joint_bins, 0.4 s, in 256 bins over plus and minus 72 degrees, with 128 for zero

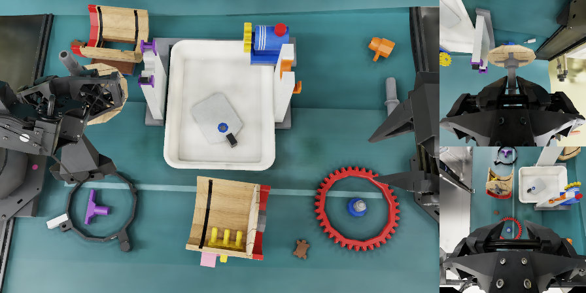R joints 9 -44 42 -5 57 9, -19 -219 252, 0 57 -82, 100 -1 -1, 52. L joints -6 -17 38 43 86 62, 120 245 201, 70 11 -71, -18 98 -2, 22. Camera -176 0 785, 30 2 -95, 3 -100 -1

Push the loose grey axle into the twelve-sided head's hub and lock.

128 128 128 128 128 128 195 125 126 117 112 118 101 33
